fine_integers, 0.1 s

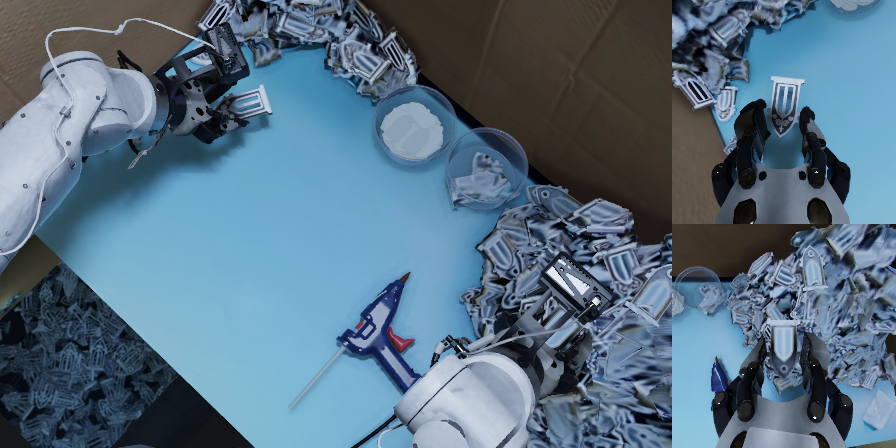R 427 -200 171, 64 -37 -68, -42 -90 10, 48. L 589 292 70, 54 -39 -74, -67 -74 -10, 43. Camera 202 -20 1022, 28 11 -95, 37 -93 0
42652,-19990,17145,26122,-5210,11024,4780,58852,29230,6997,25784,-10555,10347,4328

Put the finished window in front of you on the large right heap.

43314,-23703,18004,25979,-5301,11158,490,58831,29215,6975,25783,-10578,10358,0
